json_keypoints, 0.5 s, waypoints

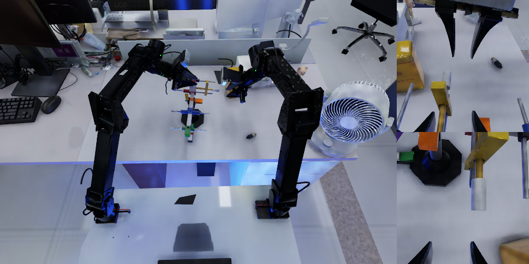R 434 -159 160, 16 58 -80, 99 -8 15, 31. L 453 -18 209, -9 -91 -41, -100 9 3, 30. Camera -195 -25 835, 54 0 -84, -3 -100 -1
{"right": {"points": [414.3, -228.4, 255.7, 408.9, -156.8, 156.2, 459.1, -160.8, 163.6]}, "left": {"points": [464.4, 90.5, 258.8, 428.4, -16.1, 210.3, 478.2, -20.5, 208.7]}}

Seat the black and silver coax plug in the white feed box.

{"right": {"points": [340.7, -216.6, 216.7, 325.4, -219.0, 94.2, 381.8, -209.3, 100.6]}, "left": {"points": [429.5, 107.0, 275.9, 392.0, 0.2, 228.5, 442.9, -5.0, 227.7]}}
